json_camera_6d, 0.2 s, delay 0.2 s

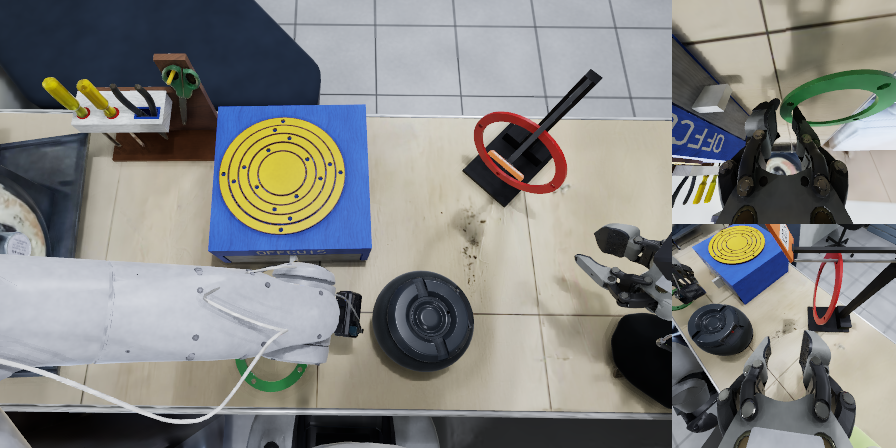R 342 32 534, -62 -44 65, 70 -69 19, 41. L -101 157 677, -24 23 94, -11 96 -26, 15. Camera 753, 0 -28 -96
{"right": {"position": [0.342, 0.032, 0.534], "rotation": [-0.361, -0.571, -0.737, 0.697, -0.690, 0.193], "gripper": 0.041}, "left": {"position": [-0.101, 0.157, 0.677], "rotation": [0.964, 0.166, 0.206, -0.110, 0.959, -0.259], "gripper": 0.015}}

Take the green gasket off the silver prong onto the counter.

{"right": {"position": [0.341, 0.032, 0.534], "rotation": [-0.362, -0.571, -0.737, 0.697, -0.690, 0.192], "gripper": 0.040}, "left": {"position": [-0.120, 0.180, 0.707], "rotation": [0.924, 0.259, 0.283, -0.182, 0.945, -0.273], "gripper": 0.000}}
